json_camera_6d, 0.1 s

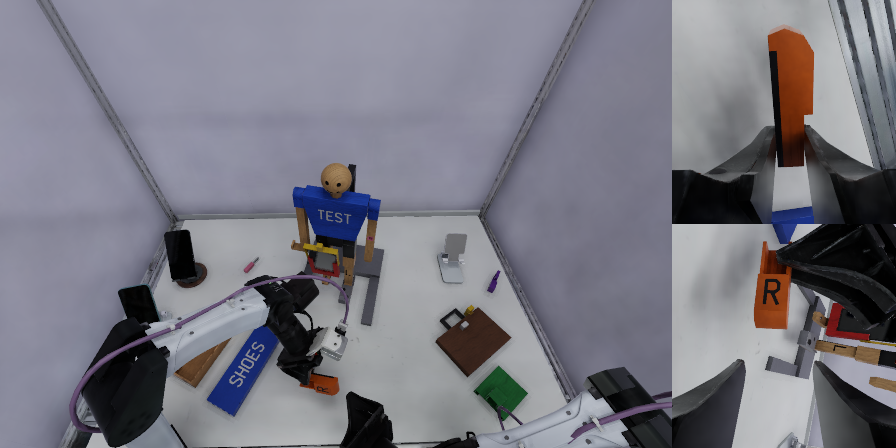R 31 367 611, -71 -14 69, -15 -92 -35, 51. L -61 339 696, 52 82 25, -31 45 -84, 19. Camera 836, 0 -69 -72
{"right": {"position": [0.031, 0.367, 0.611], "rotation": [-0.683, 0.353, -0.640, -0.151, -0.925, -0.349], "gripper": 0.051}, "left": {"position": [-0.061, 0.339, 0.696], "rotation": [0.801, -0.354, -0.483, -0.306, 0.453, -0.838], "gripper": 0.019}}

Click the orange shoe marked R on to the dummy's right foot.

{"right": {"position": [0.037, 0.368, 0.619], "rotation": [-0.704, 0.355, -0.615, -0.147, -0.920, -0.363], "gripper": 0.052}, "left": {"position": [-0.046, 0.339, 0.683], "rotation": [0.763, -0.379, -0.524, -0.374, 0.401, -0.836], "gripper": 0.000}}
